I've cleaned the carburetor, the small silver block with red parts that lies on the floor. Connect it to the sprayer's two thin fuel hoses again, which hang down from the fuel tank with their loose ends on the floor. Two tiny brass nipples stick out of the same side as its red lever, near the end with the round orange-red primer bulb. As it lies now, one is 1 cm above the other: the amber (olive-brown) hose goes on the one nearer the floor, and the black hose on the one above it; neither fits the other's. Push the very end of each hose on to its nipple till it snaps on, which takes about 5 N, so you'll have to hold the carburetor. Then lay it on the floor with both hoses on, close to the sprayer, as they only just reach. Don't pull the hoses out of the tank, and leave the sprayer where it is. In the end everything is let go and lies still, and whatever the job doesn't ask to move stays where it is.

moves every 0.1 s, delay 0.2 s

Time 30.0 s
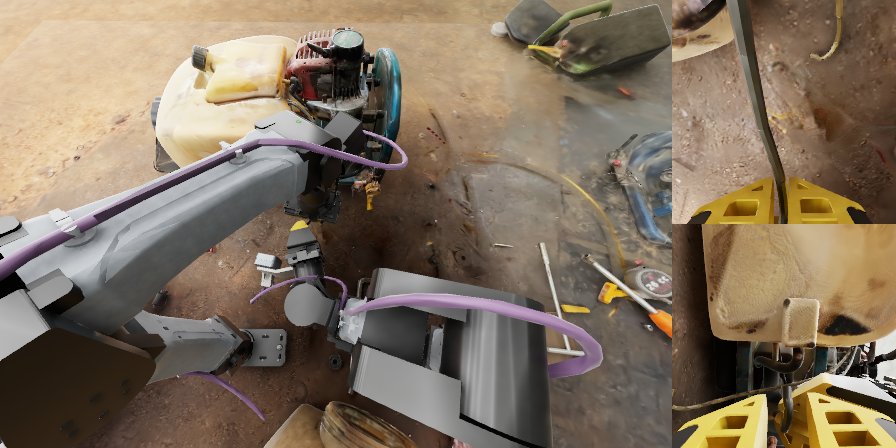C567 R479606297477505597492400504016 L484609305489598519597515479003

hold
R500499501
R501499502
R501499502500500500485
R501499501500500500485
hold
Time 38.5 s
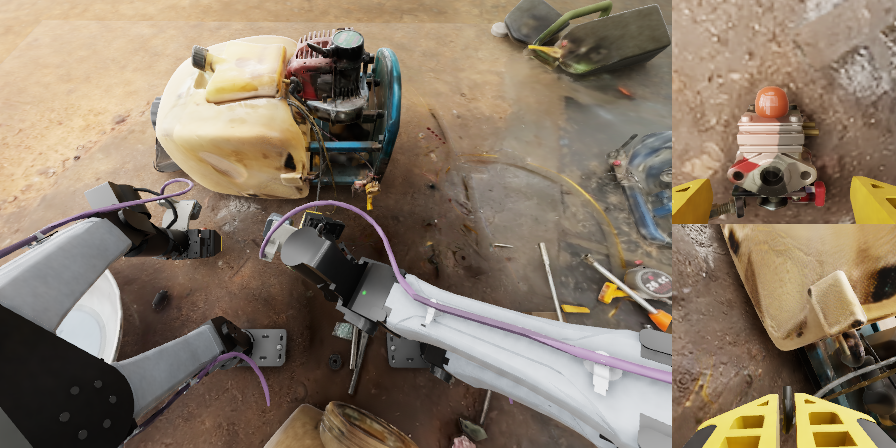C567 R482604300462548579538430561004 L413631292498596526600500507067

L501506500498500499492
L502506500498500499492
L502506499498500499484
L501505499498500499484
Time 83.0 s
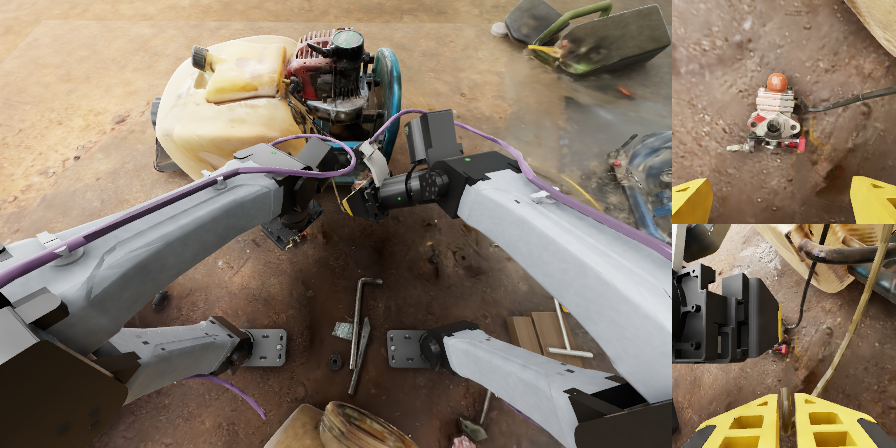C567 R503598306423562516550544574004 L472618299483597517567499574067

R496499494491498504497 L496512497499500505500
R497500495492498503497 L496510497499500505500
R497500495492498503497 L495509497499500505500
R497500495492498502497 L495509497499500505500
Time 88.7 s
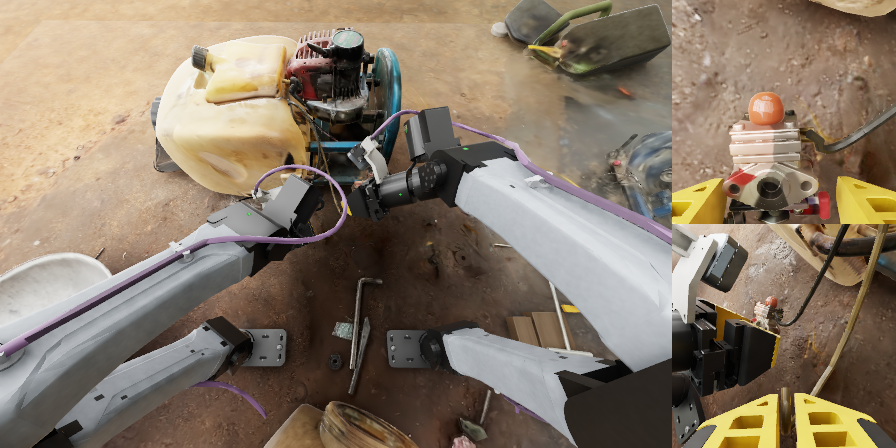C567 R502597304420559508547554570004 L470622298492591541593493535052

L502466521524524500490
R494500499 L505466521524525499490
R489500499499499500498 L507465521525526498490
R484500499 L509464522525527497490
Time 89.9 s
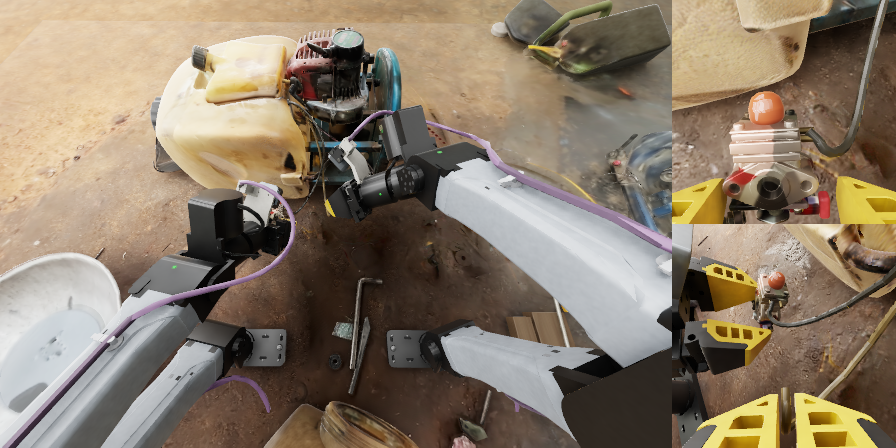C567 R493598304420560505545554571004 L465613305528569567594495466052

R489499500 L521459509523518497490
R491499501 L521463506520513497490
R491499501 L519466504518509497490
R491499500 L519467504517508497490
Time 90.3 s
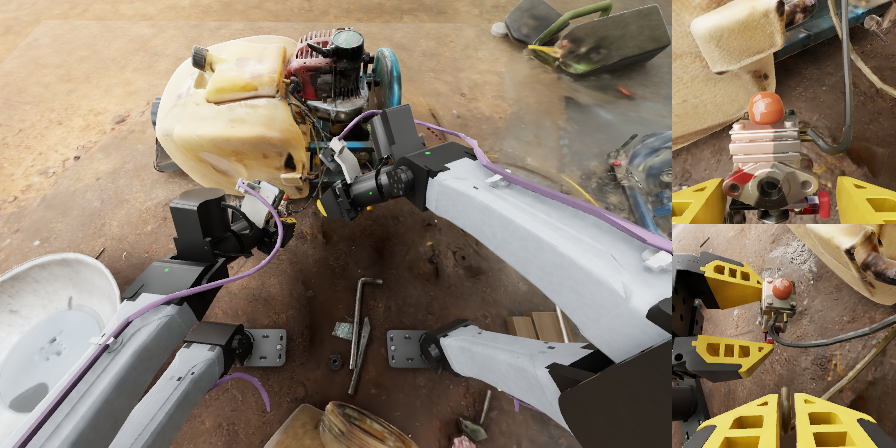C567 R490598304420560505545555570004 L468610306541561568586498450052

R491499500498501500498 L519467504516507497490
R491499500 L517467504515505497490
R492499500 L514468506515504497490
R494499500 L509469508514502497490
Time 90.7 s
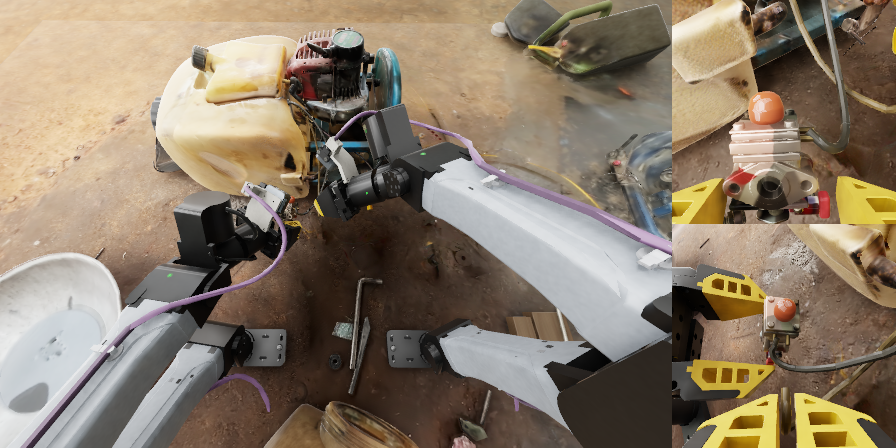C567 R488598304420560505546555570004 L471609304545559567583499445052

R495499500 L506471509513501497490
R495499500 L505472510513501496490
R495499500 L506471509513501496490
R495498499 L506471509513501496490
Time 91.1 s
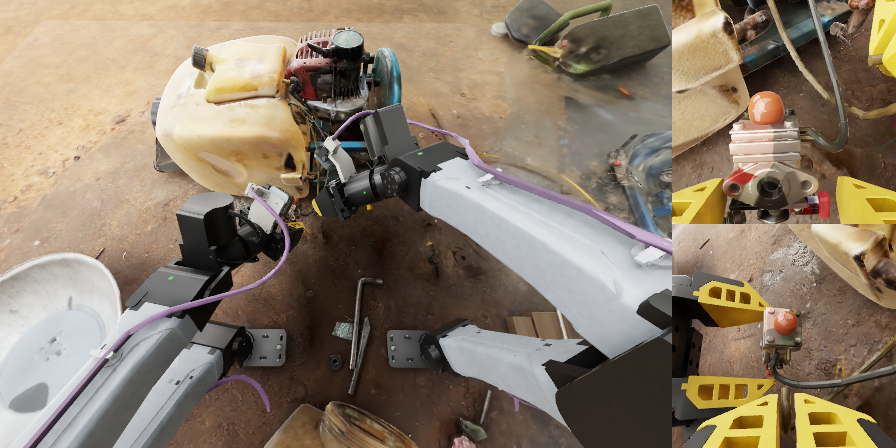C567 R488598304420560504546556570004 L473609303546558567582500443052

R496498499 L506473509512501496490
R498499500 L505478508510501497490
L503485506506500498490
L502490504504500499490
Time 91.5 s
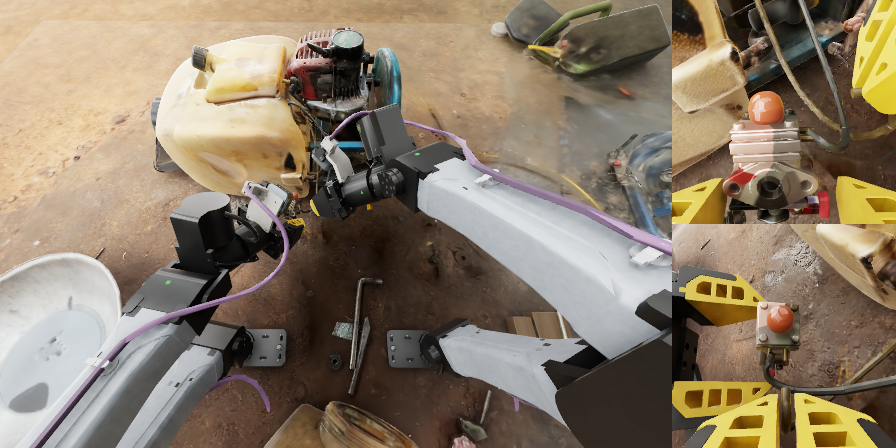C567 R486598304420560504546556569004 L473605304547554570582502443052

L501493502
L500495502
L500497501
L500498501
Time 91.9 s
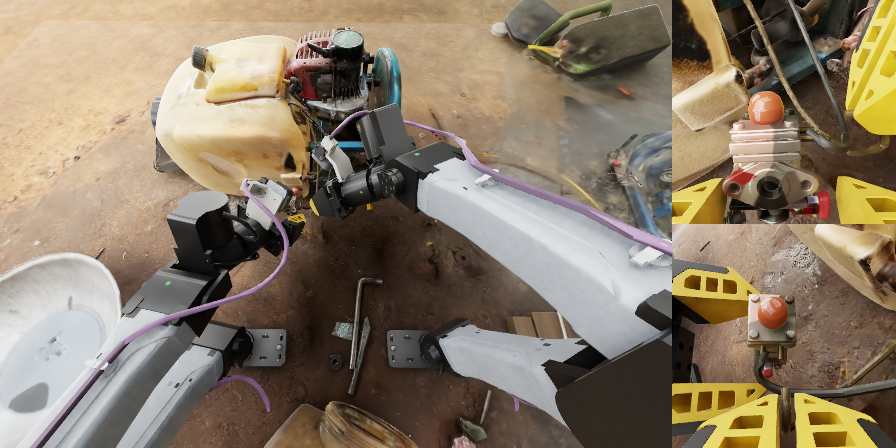C567 R486598304420560505546556569004 L474602306548549572582504443052

L500498501
L499498501
L499498501
L499498501
L500498501
L500498501
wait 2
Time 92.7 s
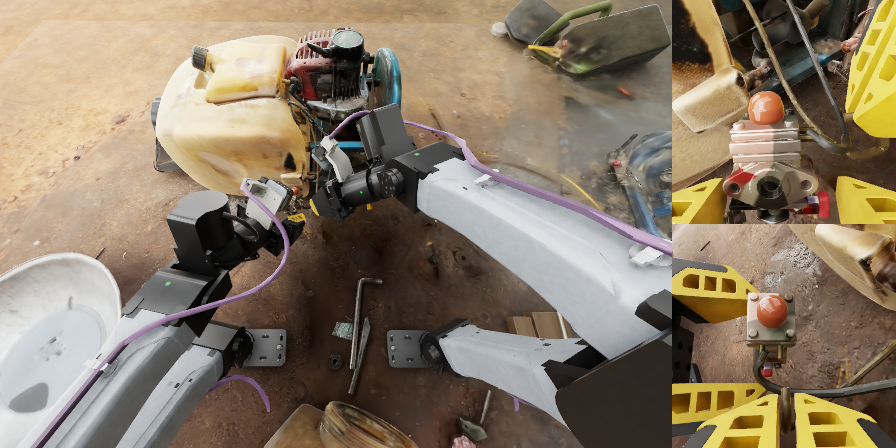C567 R486598304420560505546556569004 L474602306548549573582504443052

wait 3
R498499501
R495499502
R492499503
R494500504
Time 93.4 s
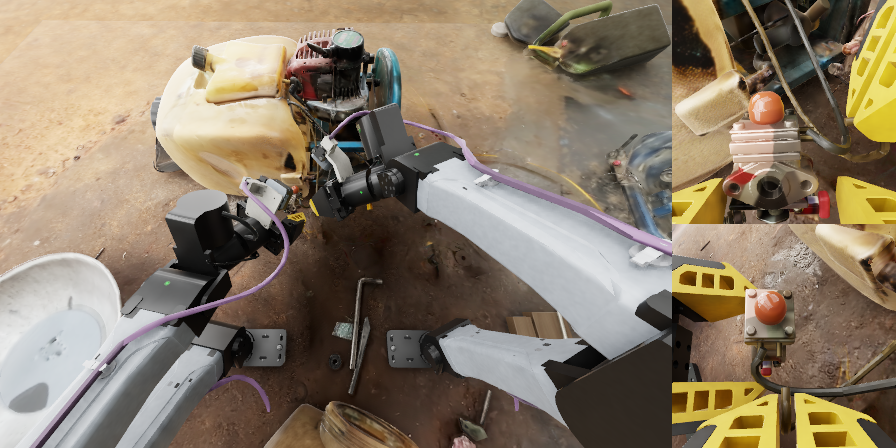C567 R486597304420560504546556569004 L474601306548549573582505443052

R494502505
R495503505
R495503504
R497502504
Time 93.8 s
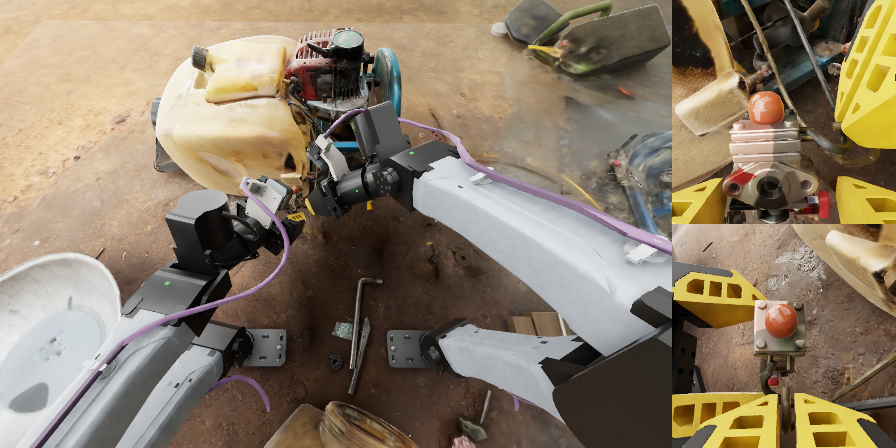C567 R484597304420560504545556570004 L474601306548549573582505443052

R499502503
R499502503
R499502503
R499502502
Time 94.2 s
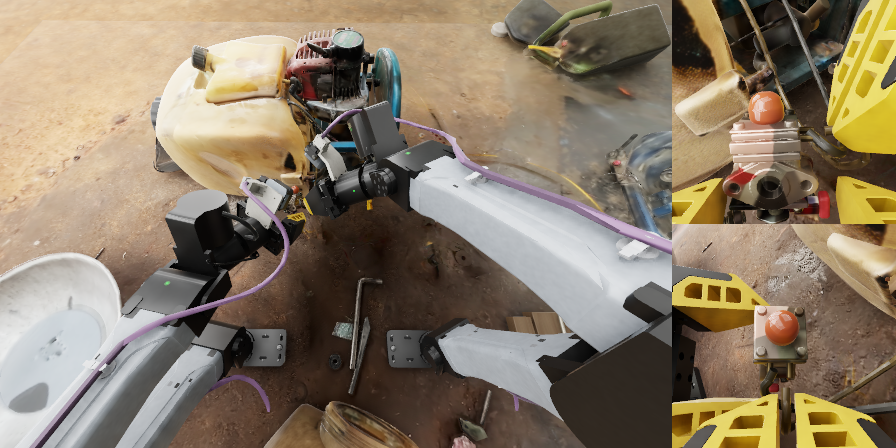C567 R483597304420560504545556569004 L474601306548549573582505443052

R500502502
hold
hold
hold
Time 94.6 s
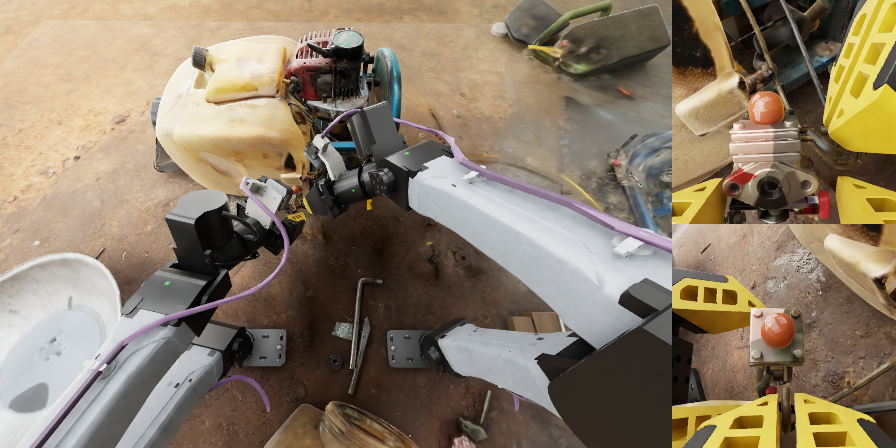C567 R483598305420560504546556569004 L474601306548549573582505443052

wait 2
R500499501 L501501499
R499499502 L501501499
R498499502 L502501498
R498499502 L502501498
R498499501 L503500498
R499499501 L503500497
L503500497
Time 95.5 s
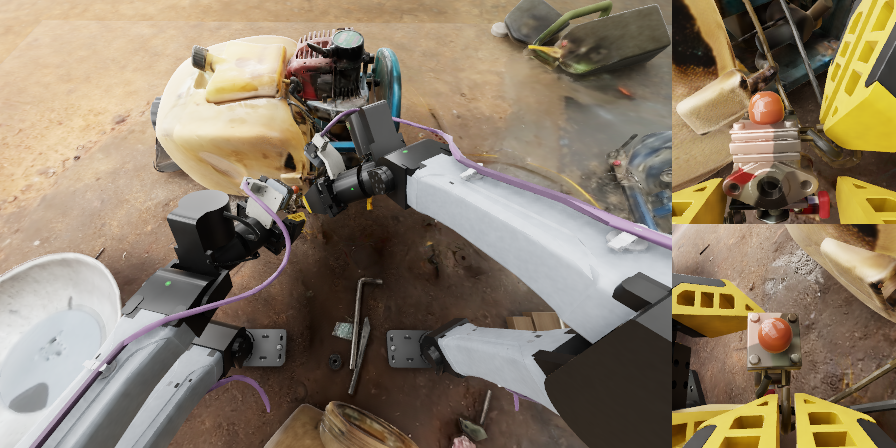C567 R483598305420560504546556569004 L474601306546549574583505444052

R499498500 L503500497
R499498500 L503500497
L503500497
L503500497
L503500497
L503501497
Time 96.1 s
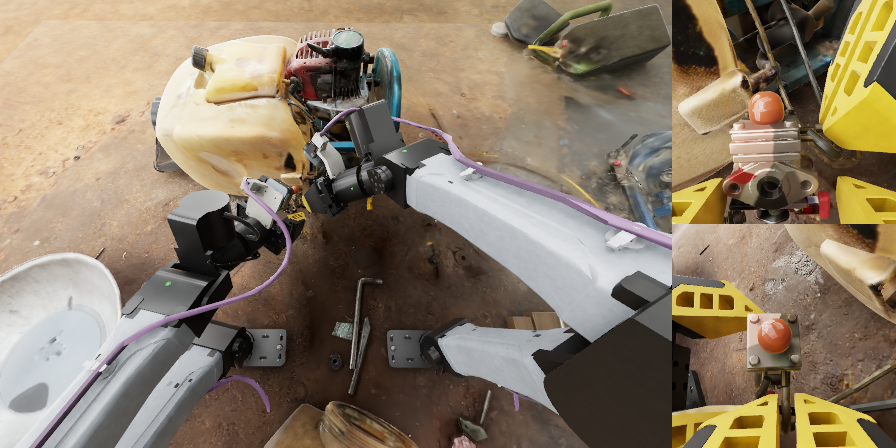C567 R483598306420560504546556569004 L474601306546549574583505445052

L503502497
L503502497
L503502497
L503502498
L503502498
L502502498
L502501498
L502501498
L502501498
R499499501 L503501498
R498498502 L503501498
R497498502 L504501497
R496497503 L504501497
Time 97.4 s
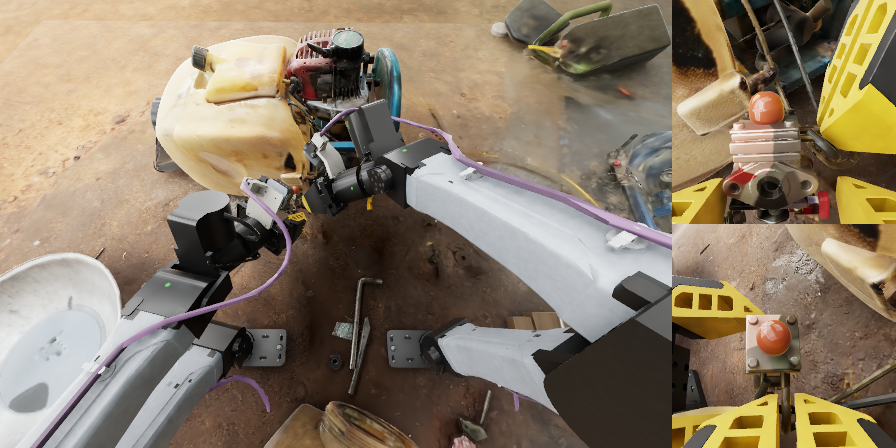C567 R483598305420560504546556568004 L474601306546549574583505444052

R497499502 L501502499
R497499502 L501502499
R497499502 L501502499
R497499502 L501502499
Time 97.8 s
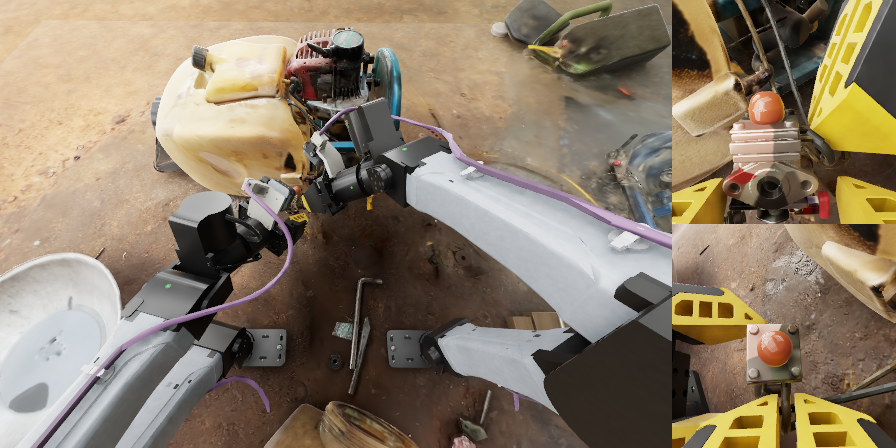C567 R482597306421561504547556568004 L475601305547549574583505444052

R497499502 L501502499
R498499502 L502502499
R498499501 L502502498
R498499501 L502502498
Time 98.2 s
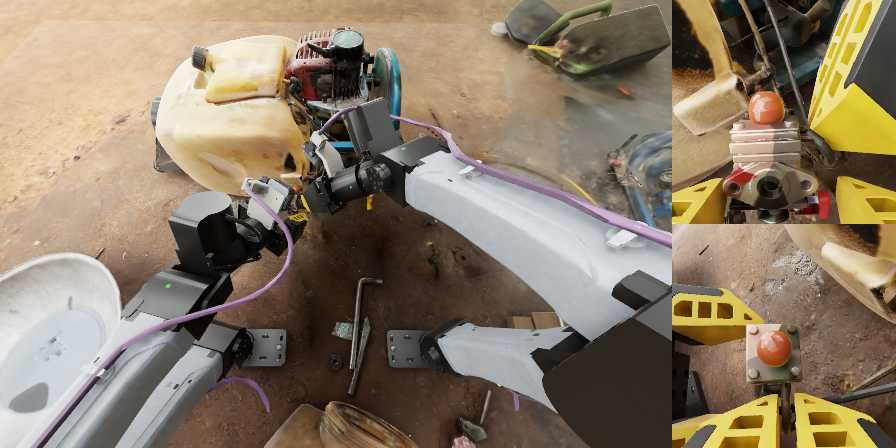C567 R482597306421561504547556568004 L475601306546549574583505445052

R498499501 L502502498
R498499501 L502502498
R499498501 L503501498
R499498501 L503501499
R499498501 L503501499
